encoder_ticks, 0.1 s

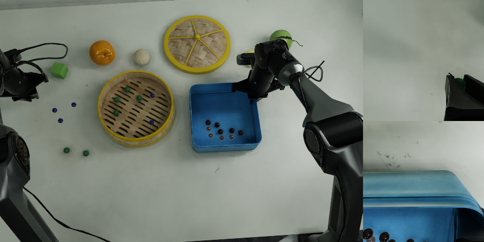R joints 13 131 -101 1 70 14, 423 -196 26, -8 0 -100, -2 -100 1, 3. L joints 19 131 -112 -1 70 0, 464 450 56, 9 2 -100, 32 -95 0, 15. Camera 56 34 855, 35 -1 -94, -7 -100 -1
2194,3540,895,2059,2841,2206,3,2262,3539,770,2036,2840,2051,15

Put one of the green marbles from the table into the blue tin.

2194,3540,895,2059,2841,2206,0,2235,3483,804,2040,2851,2024,9
